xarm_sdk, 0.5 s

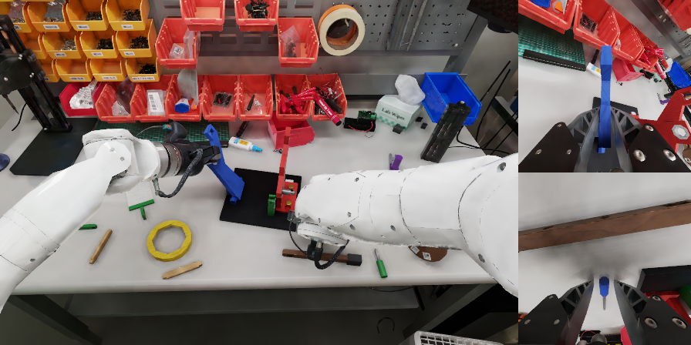R 517 -66 16, 46 -9 -89, 18 98 0, 30. L 618 203 117, 68 -42 -60, -6 -85 53, 12. Camera 85 38 672, 67 7 -74, 10 -99 0
right.set_servo_cartesian([517.3, -66.1, 15.7, -179.9, 27.6, 169.6])
right.set_gripper_position(308)
left.set_servo_cartesian([617.7, 203.0, 117.4, 138.5, -37.0, 24.1])
left.set_gripper_position(123)

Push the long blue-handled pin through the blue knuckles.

right.set_servo_cartesian([518.0, -66.1, 17.7, -180.2, 27.7, 170.0])
right.set_gripper_position(0)
left.set_servo_cartesian([617.7, 203.3, 117.2, 138.4, -37.0, 24.1])
left.set_gripper_position(0)
